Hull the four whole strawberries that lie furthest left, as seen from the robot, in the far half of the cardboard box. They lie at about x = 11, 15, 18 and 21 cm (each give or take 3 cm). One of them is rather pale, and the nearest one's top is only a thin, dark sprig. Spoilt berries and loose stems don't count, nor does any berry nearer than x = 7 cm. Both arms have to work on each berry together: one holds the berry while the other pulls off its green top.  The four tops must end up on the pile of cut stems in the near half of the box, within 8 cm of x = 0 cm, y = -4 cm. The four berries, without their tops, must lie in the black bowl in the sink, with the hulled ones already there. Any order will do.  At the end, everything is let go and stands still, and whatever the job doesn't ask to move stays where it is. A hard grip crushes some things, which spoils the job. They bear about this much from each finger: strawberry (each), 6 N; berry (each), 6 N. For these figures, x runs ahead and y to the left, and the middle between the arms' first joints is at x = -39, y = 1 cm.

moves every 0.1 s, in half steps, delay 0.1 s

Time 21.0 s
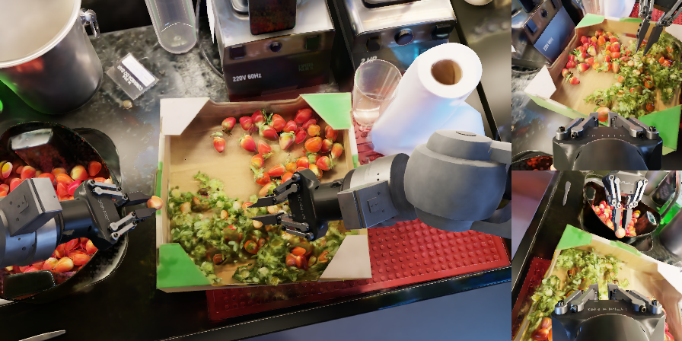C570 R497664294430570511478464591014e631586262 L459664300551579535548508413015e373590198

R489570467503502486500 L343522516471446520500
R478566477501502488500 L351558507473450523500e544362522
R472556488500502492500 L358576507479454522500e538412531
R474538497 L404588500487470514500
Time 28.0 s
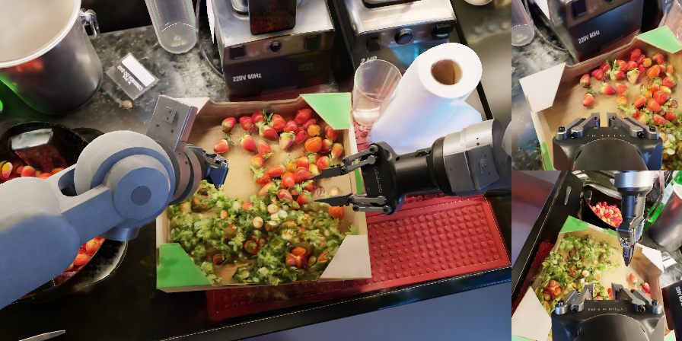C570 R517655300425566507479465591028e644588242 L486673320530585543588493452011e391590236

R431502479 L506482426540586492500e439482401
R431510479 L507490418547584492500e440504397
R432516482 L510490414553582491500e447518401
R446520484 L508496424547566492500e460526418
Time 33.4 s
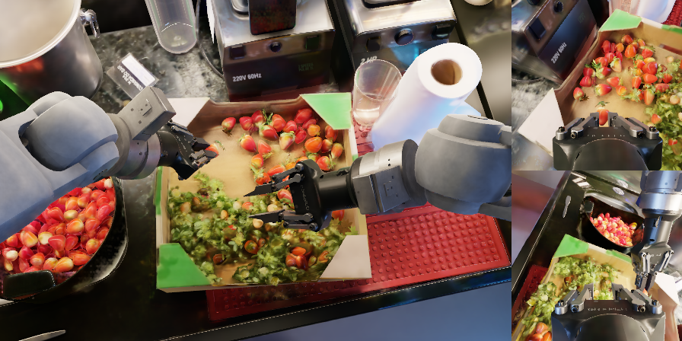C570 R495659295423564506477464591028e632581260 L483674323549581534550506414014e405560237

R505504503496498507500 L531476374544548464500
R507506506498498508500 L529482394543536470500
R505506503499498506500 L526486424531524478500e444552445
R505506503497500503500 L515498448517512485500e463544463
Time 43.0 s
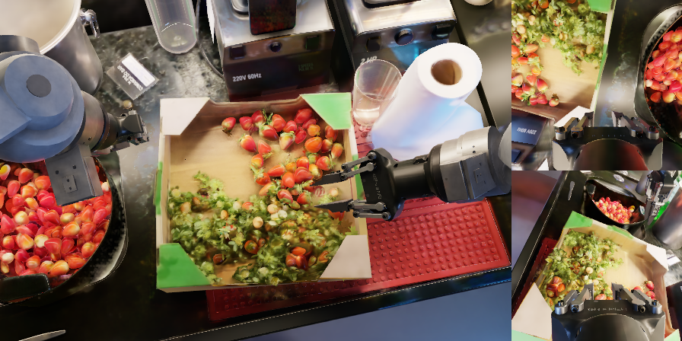C570 R520657299426567507477465591028e644587241 L457661323507595530403513480029e408549230

R514494511 L635548567503540517500e592548605
R506498501 L608562560501532513500e571568591
L587568553500522508500
L555558538501512504500
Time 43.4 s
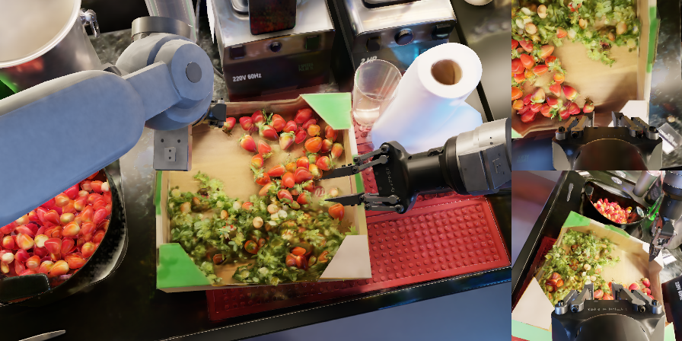C570 R523656301425566507478465591028e645589239 L480672336502595530400500505029e425557249

L540544525500506500500e517554534
L517520514e496536518
L514506503
L508494502
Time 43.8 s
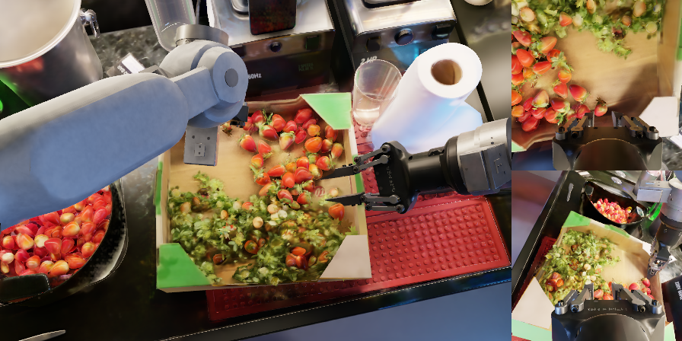C570 R523656301425566507478465591028e645589238 L485680340501595530400498509029e430566256

L506496499
L509498498
L509498498
L506498499
L504498499
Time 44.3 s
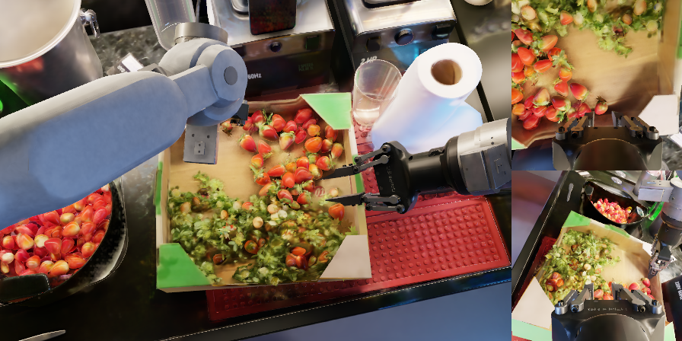C570 R523656301425566507478465591028e646589238 L486680340502595530400499509029e430566256

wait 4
L502508502
L501518506
L500532510500498500500
L499542514e496548518
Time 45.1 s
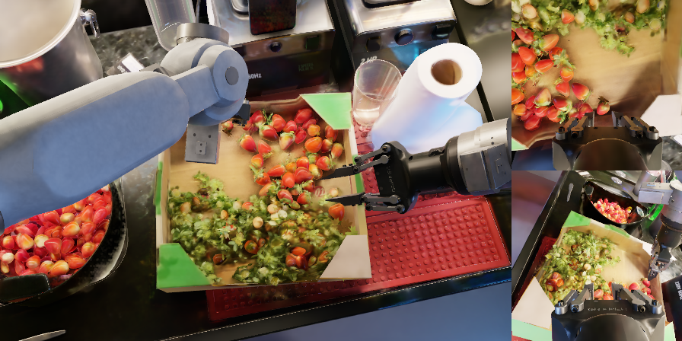C570 R523656301425566507478465591028e646589238 L487682341503595530400500510029e430568257

L499540514500496502500e492552517
L500536510
L500520510500498500481
L501510506500500500481
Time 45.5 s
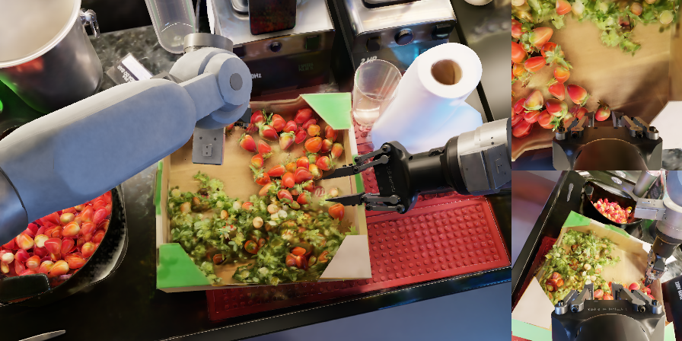C570 R523656301425566507478465591028e646589238 L486689343501595530400499508027e430575259

L499504504502500500486e491516502
Le490514500
L501504496
hold
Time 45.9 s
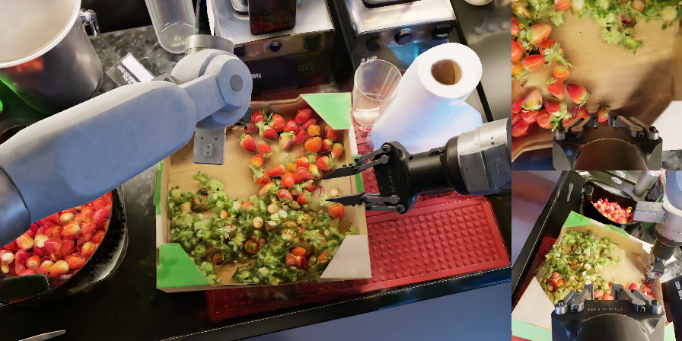C570 R523656301425566507478465591028e646589238 L487689344501595531400499508015e429577260

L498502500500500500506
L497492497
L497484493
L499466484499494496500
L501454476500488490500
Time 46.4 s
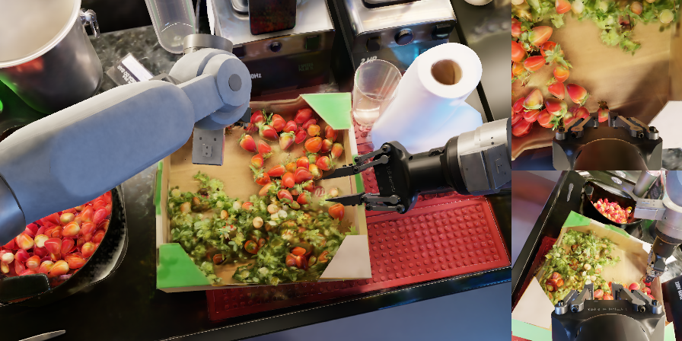C570 R523656301425566507478465591028e646589238 L486687343502595530400500507015e427576258

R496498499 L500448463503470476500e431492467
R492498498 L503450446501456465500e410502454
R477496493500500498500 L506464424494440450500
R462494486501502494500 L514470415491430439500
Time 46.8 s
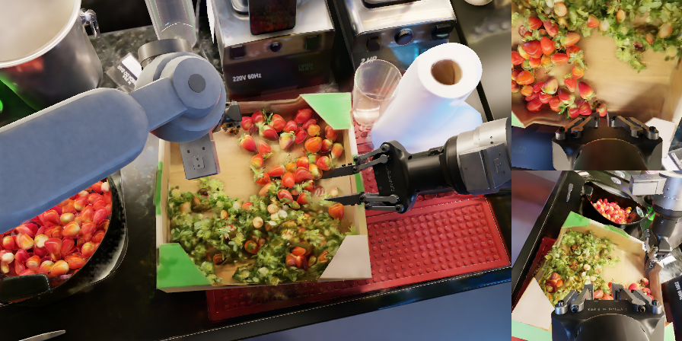C570 R522656301425566508478465591028e645588239 L486677335513594533404520479012e415574251

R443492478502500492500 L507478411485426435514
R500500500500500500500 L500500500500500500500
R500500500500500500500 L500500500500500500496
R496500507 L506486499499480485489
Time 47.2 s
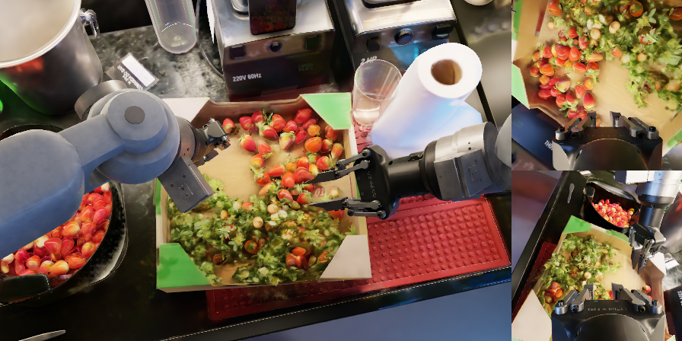C570 R518655300427568509478465591028e643585243 L487674326526590535421540453022e401578243

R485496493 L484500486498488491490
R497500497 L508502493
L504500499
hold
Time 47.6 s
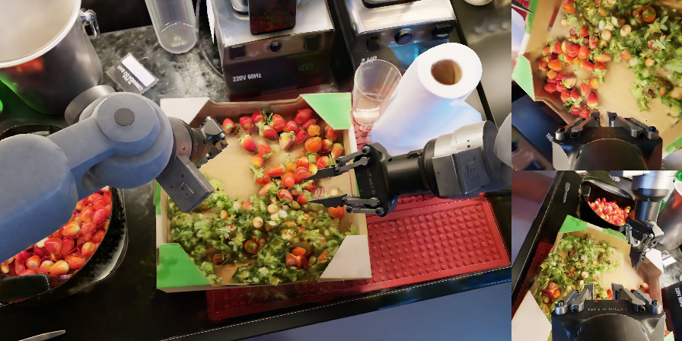C570 R517655300427568509479465591028e643584243 L486673325528589536427544447011e399579241

hold
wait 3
L502500511495498505519
L502502521489498512519
L503506546481498521514
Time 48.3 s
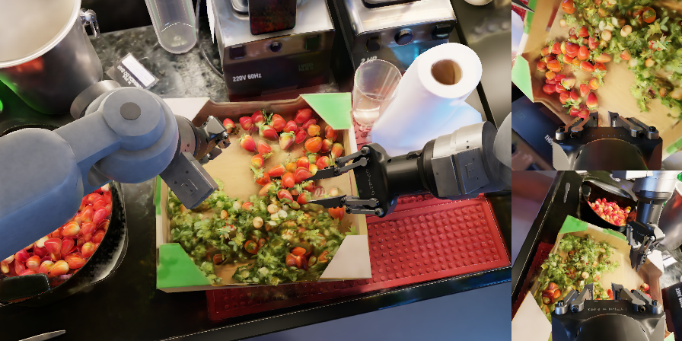C570 R517655300427568509479465591028e643584243 L487674326525591533426540446021e403579244

L499510563475496530500
L499514571477494530500
L496518569480494526500
L490516549486494517500
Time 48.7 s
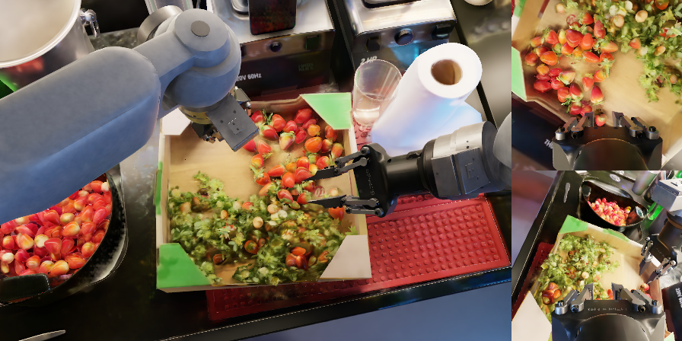C570 R517655300427568509479465591028e643584243 L489677335507598517420515442029e423578257

L491510531494494509500
L487504514497496503500
L495502503
L496500501
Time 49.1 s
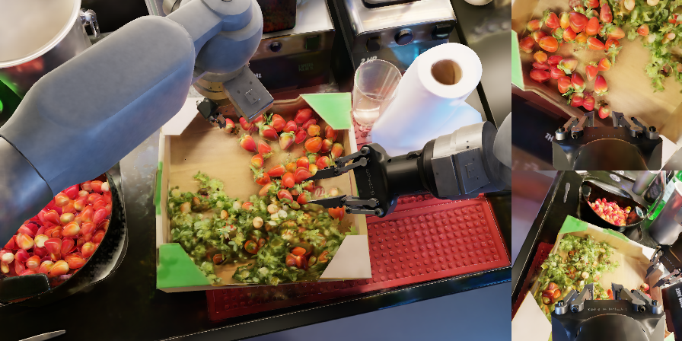C570 R517655300427568509479465591028e643584243 L489679340501599512421508439029e433581262

hold
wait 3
L496510501502498500500
L493516505
L491530504500496502500
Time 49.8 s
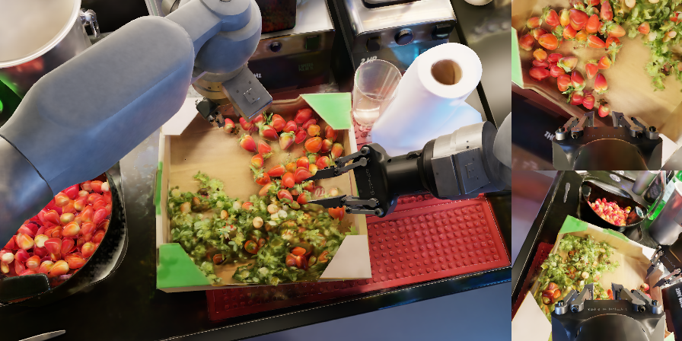C570 R517655300427568509479465591028e643584243 L488680341501599512421508439029e433581262

L490538508
L494540509
L496536509
L497522505502498500481
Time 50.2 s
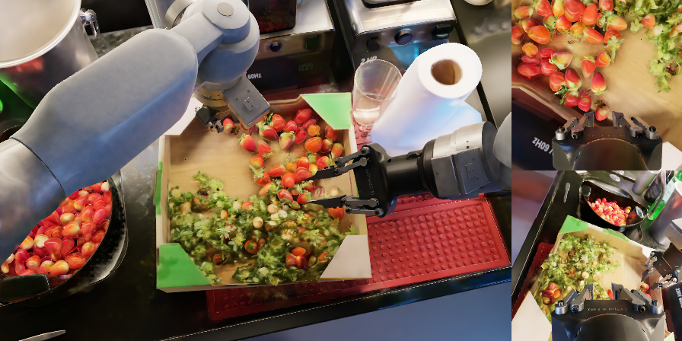C570 R517655300427568509479465591028e643584243 L487687342500599512422507438029e434585263

L499510504502498500481e494518501
L500502502500500500486e494514501
hold
hold
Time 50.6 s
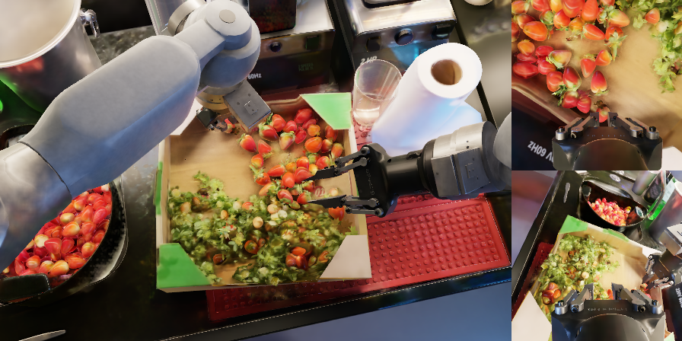C570 R517655300427568509479465591028e643584243 L487690342499599512422507437014e434588264

hold
hold
L498490500
L498480498
R496500499 L501462488503496495500
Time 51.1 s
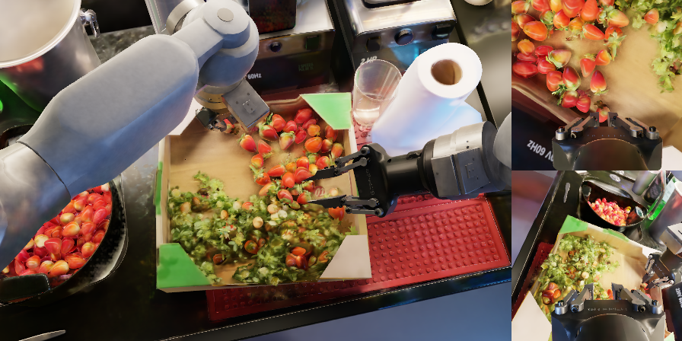C570 R517655300427568509479465591028e643584243 L486689342499599512423507437014e433587263

R493500496 L503448478506492491500
R479498492501500496500 L504442452509480477500
R470496487501502494500 L511442429511472466500
R455494482502500492500 L507454397510462451500
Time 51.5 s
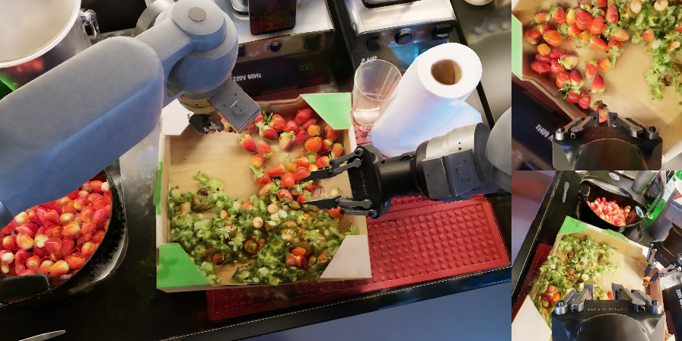C570 R514654299428569510479465591028e641582245 L486678337509598518433520429014e420583256

R447498479502500492500 L518462375509456439500
R443506480504500491500 L515474362503456435500
R443512482502500490500 L520482359500458433500
R448518487502500490500 L519488379498468442500
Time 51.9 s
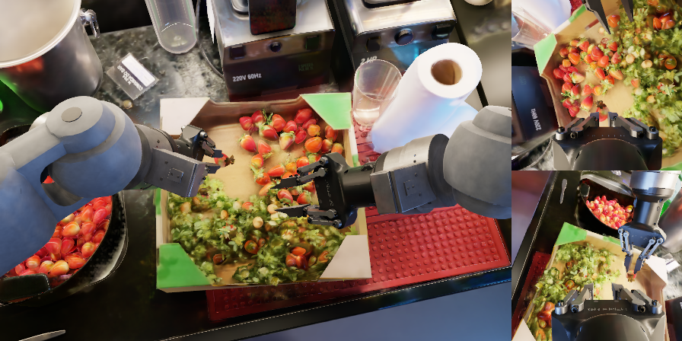C570 R503654296433573513479465591028e634574254 L487670316542585533476545414014e389590232

R455524492502500492500 L516492397496476452500
R467524493501500494500 L514490435496486469500
R476518499501500494500 L506496460497494483500e484492458
R487508501 L507494485502498492500e497480487
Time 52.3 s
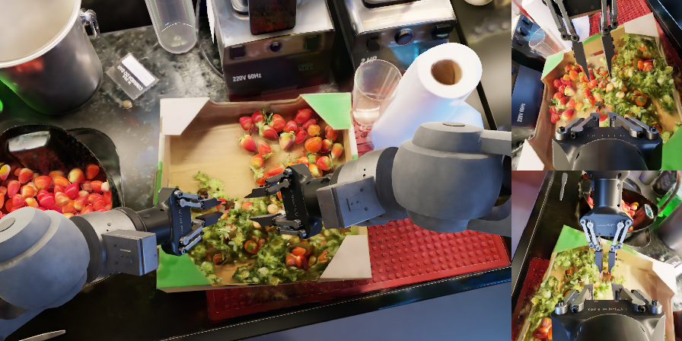C570 R495659294437576514478465591028e624569262 L489669299559570539505545411014e376600210

R497502503 L499500494
R501500504
R501500504
R501500504
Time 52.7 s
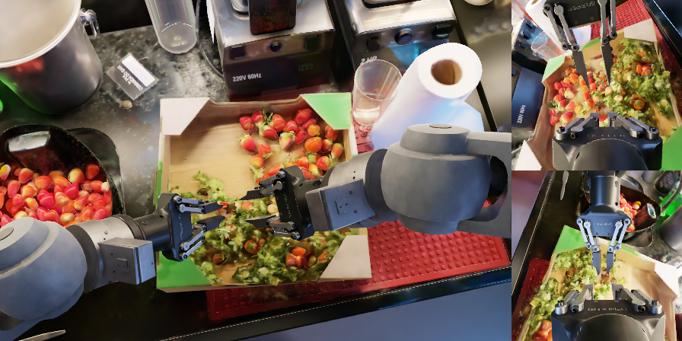C570 R494659294437577514477465591028e622568264 L489668298560569540506546411014e375598209

R501500504
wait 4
R496504501
R491510504
R483516503
R477520503
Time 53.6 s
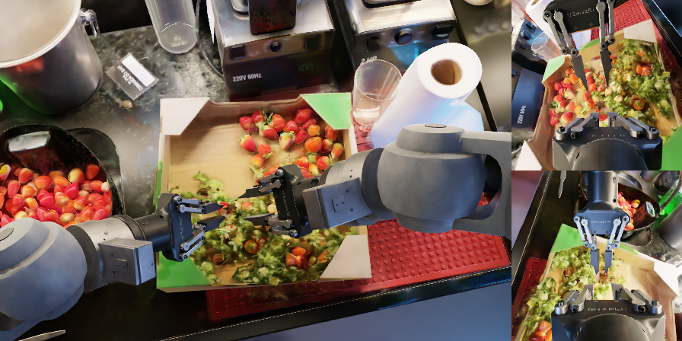C570 R493661295437577514478465591028e621568266 L489668298560569540506546411014e375598209

R477520503
R481518502e472488518
R487510501500500500482e479486510
R496508499500500500482
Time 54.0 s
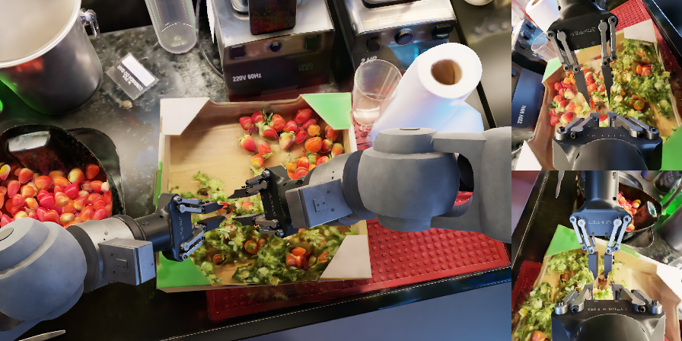C570 R489664296437576514478465591026e616568269 L489668298560569540506546411014e375598209

R498502500500500500487
hold
L502502498
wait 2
R502496500
R504492501
R511486498 L498500500
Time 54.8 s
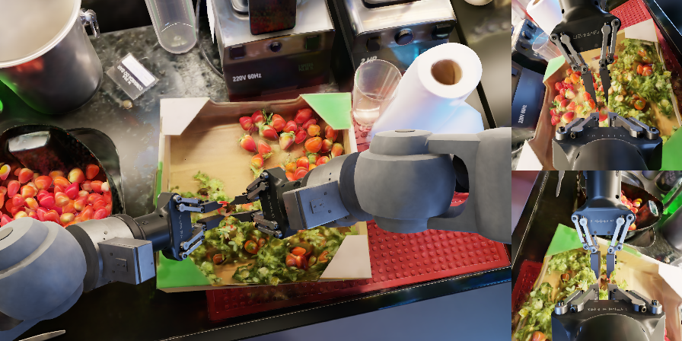C570 R489665296437577514478465591013e616567270 L489668298560569540506546412014e375598209

R515480499 L492500500498500502500e502482500
R516476499 L460496504496498509500e498472489
R517478495 L434488513497498516500
R521492488 L392478526495494522500
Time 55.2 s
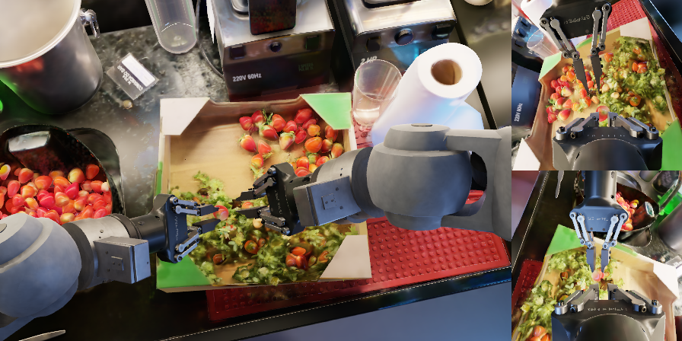C570 R492661296437576515478465591013e619567267 L485668297558572537503544410014e375594208

R523502487e519494479 L365476531494492527500
R525526479e515502485 L345478539496492530500
R525542477 L341484538493492531500
R513564476 L343506538491492531500
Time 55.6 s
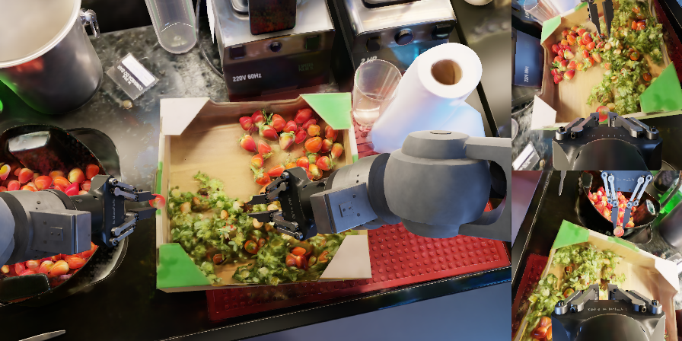C570 R496663295437576515478464591013e621567264 L459665301541584534497539408014e374589203

R500574480 L351524538494492529500
R487572483 L377554529495492523500
R477560491 L401572524496494520500
R478540497 L440580514496498511500
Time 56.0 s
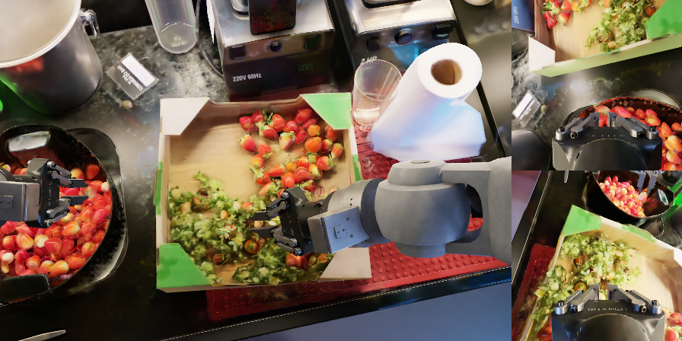C570 R495676293437576515478464591013e619571269 L432673306523592531493533406013e375587203

R482524498 L463574509499498506500
R490510498 L482552506
R495504497 L493534503
R497500497 L497512505
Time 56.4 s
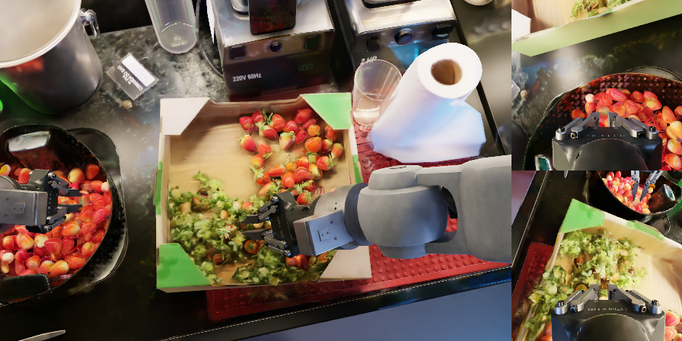C570 R493680293438577515478465591013e615573273 L426686307519594529493531405013e375590205

R497500497 L495502503
L495496505
L495496505
L494496507
L494496507
L497498505
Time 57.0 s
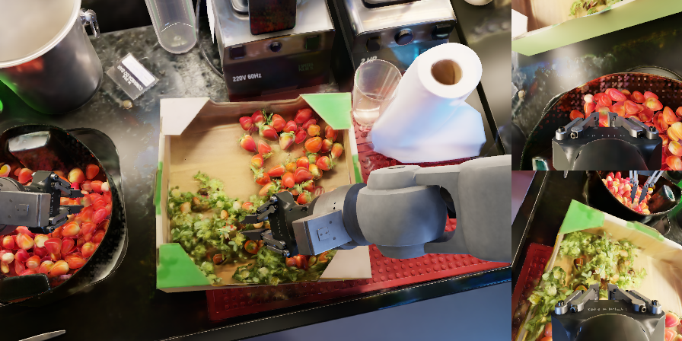C570 R492680293437577514478465591013e614573273 L426687307519594529493531405013e375590206

hold
hold
hold
R502500498500500500515 L498498500500500500515
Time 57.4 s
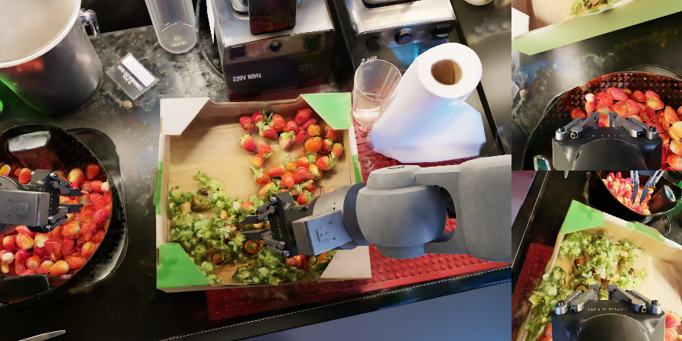C570 R492680293437577514478465591013e614573273 L426687308519594530493532405013e375590206

R502498498500500500515 L498498500500500500515
R509490498500500500512 L497486495500500500512
R517480497 L495476493
R535464499500498502500 L494450489
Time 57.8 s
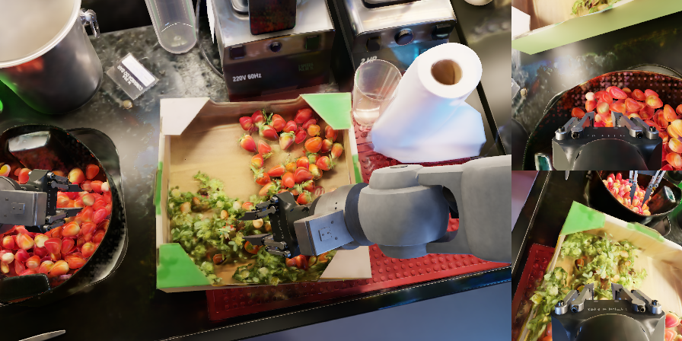C570 R493679292437577514478465591028e616572271 L425685307519594530493532405028e375590205

R547452498499498504500 L494432482
R561440509500500510500 L493412484
R571434513498498512500 L494406482
R582438528497498514500 L496420489
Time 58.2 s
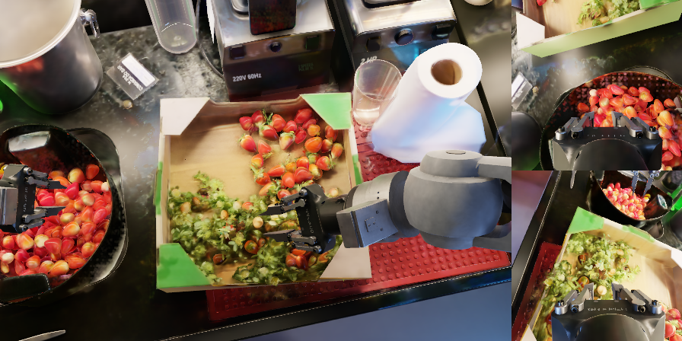C570 R503669292434574511476466591028e629573259 L423671304519594530493531405028e374587199

R583440542499498514500e580564404 L498438491
R576454547499500514500 L499466494
R562458544499502512500 L498484498
R544472532500502508500 L501498496
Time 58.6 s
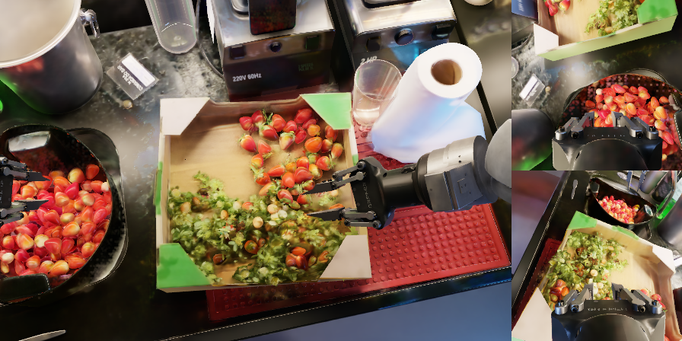C570 R518659297427568507476466591028e642583243 L422660303519593530493532406028e374585196

R528484522
R514494511
R505498505
hold
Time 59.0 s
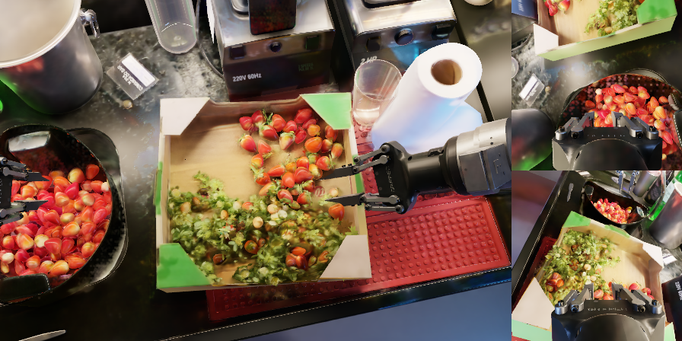C570 R523656301425566507478465591028e645587239 L422660303519593530493532406028e374585196

hold
hold
hold
hold
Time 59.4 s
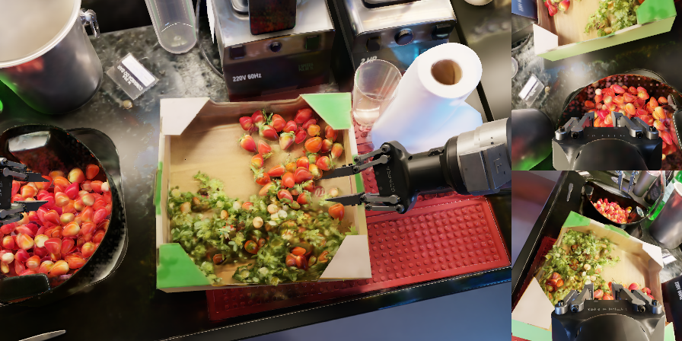C570 R523656301425566507478465591028e645587238 L422660303519594530493532405028e374585196

hold
hold
hold
hold
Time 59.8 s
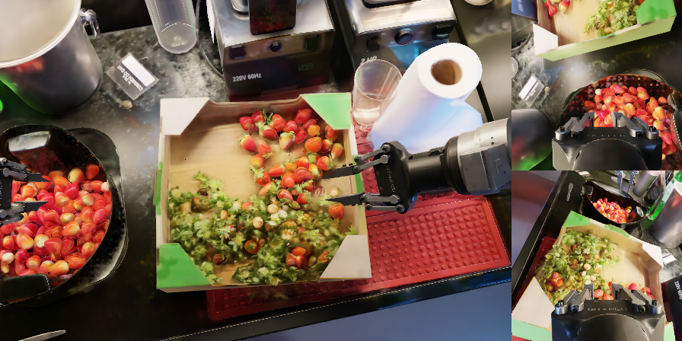C570 R523656301425566508478465591028e645587238 L422660303519594530493532405028e374585196

hold
hold
hold
hold
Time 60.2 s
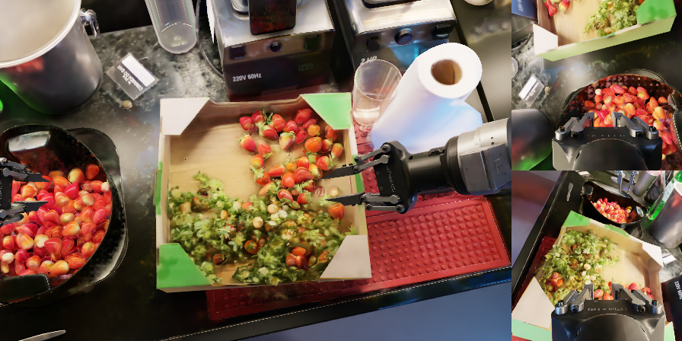C570 R523656301425566508478465591028e645587238 L422660303519594530493532405028e374585196

done
